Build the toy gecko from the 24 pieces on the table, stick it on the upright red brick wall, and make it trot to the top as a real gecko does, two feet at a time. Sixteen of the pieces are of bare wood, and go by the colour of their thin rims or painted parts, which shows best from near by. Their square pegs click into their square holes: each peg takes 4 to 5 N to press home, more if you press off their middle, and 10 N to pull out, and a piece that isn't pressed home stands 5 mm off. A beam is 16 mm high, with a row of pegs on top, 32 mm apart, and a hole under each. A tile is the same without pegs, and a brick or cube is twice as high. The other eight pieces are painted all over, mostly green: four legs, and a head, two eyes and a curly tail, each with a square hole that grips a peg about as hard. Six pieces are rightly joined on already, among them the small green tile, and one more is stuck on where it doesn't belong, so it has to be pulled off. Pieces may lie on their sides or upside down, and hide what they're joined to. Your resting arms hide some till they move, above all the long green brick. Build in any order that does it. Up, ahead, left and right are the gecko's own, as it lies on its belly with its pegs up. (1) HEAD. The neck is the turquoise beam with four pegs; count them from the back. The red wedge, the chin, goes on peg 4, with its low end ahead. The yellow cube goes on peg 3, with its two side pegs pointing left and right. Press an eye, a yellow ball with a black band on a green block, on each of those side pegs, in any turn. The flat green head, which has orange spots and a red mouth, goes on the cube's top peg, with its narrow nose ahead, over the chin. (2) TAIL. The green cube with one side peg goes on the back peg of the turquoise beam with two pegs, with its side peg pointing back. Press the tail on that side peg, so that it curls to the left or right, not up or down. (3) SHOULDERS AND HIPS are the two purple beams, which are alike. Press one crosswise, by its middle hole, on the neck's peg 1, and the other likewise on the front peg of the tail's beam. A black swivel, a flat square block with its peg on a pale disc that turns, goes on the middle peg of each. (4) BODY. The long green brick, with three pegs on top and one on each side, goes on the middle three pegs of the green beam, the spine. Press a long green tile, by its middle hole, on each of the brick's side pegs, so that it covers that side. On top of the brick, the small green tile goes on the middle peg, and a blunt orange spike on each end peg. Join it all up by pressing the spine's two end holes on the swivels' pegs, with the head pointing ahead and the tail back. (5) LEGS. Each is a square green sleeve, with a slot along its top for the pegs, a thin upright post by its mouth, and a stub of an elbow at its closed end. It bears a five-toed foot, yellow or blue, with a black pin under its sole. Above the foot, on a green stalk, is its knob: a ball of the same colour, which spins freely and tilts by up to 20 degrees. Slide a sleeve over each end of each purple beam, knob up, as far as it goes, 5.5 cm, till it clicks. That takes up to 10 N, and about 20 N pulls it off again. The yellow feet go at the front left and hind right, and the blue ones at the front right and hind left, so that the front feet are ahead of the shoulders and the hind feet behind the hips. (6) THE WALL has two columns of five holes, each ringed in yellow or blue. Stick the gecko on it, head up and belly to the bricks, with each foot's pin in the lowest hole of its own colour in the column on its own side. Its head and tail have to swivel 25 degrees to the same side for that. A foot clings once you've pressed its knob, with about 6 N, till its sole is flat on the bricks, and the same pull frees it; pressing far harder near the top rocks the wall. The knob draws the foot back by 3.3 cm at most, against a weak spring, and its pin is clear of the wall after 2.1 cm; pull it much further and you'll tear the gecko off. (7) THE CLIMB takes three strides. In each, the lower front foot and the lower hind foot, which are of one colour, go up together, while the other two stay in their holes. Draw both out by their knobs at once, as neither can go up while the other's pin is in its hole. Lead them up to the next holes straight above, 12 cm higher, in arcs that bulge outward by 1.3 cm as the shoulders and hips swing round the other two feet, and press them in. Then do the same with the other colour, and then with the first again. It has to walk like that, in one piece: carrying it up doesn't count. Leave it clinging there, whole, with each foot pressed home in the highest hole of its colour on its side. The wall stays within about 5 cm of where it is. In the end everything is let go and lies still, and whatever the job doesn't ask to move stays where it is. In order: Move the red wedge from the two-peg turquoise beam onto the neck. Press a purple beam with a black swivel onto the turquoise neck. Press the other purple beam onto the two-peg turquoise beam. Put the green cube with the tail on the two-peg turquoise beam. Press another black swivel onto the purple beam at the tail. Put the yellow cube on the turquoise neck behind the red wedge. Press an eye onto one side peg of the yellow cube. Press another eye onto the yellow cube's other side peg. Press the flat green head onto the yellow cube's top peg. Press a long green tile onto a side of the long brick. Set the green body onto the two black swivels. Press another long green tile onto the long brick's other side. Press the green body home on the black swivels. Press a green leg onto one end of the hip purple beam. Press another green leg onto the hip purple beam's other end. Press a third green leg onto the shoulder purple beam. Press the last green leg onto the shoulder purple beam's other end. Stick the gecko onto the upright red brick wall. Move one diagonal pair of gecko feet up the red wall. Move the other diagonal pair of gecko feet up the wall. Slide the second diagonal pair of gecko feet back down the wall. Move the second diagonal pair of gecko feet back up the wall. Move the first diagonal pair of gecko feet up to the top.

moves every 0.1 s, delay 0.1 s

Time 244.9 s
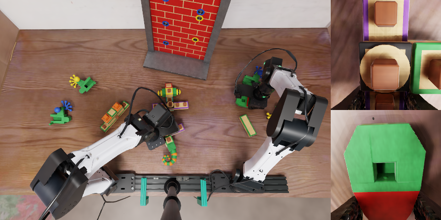C570 R594718337500600499524501597046 L492708297520598507533500406031

L520496508502526495490
L518499506502521495490
L517500506502516494490
L515499506502511494490
